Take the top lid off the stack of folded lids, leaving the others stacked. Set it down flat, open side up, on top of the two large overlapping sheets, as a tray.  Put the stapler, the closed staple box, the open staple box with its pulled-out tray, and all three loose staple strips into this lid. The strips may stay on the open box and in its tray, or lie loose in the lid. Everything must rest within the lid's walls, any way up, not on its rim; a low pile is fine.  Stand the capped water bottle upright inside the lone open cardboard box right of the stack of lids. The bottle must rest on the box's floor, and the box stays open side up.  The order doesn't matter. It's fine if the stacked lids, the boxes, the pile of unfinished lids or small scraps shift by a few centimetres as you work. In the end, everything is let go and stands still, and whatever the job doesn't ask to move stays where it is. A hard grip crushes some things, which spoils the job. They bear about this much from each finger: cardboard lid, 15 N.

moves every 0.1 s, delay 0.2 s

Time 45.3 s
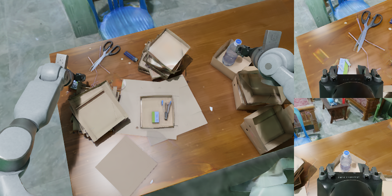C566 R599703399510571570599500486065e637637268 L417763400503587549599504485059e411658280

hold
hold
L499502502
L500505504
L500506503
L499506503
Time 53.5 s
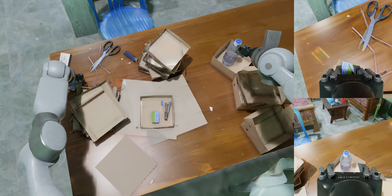C566 R599703399510571570599500486065e637637268 L415772403501590544599506485032e427667288

L500493505
L500494504
L502497502
L501499501
hold
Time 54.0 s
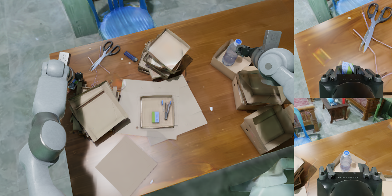C566 R599703399510571570599500486065e637637268 L415770404501590545599506485032e427666288

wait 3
L498491499
L495483497
L492474497
L492473496
L497468494500501498490
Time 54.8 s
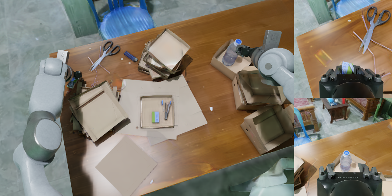C566 R599703399510571570599500486065e637637268 L413764404501589545599506485032e424660287

L498463493499501497490
L504457492499500496490
L512454492500500496490
L530466487500499497490
L544481482
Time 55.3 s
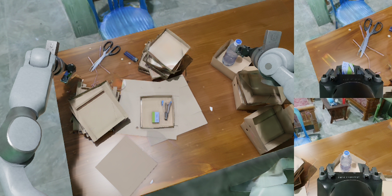C566 R599703399510571570599500486065e637637268 L414743401507589545599500485032e417645283

L559498478498500498490e502470493
L562502480e508474497
L556504479498500501490
L557504479499499501490
L559503481
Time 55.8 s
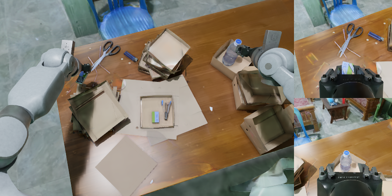C566 R599703399510571570599500486065e637637268 L438738393506589545599499489032e417630279

L560503481499500500490
L557505481499499500490
L557506481500499500490
L554512480499499500490
L554516480499499500490e507518511
